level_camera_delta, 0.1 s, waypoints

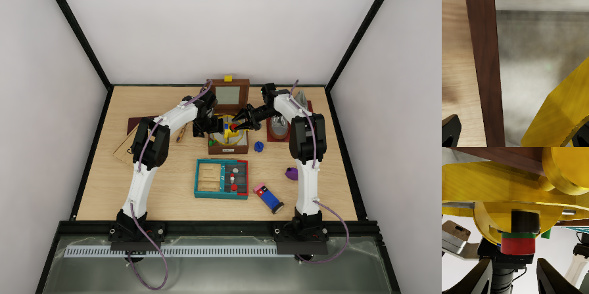R 72 839 604, -86 49 -11, 23 19 -95, 36. L -32 917 605, 31 95 9, 95 -31 0, 89. Camera 961, 1 86 50, 100 -1 0

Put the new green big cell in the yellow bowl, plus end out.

R505498499500499498499 L500501500500501500501
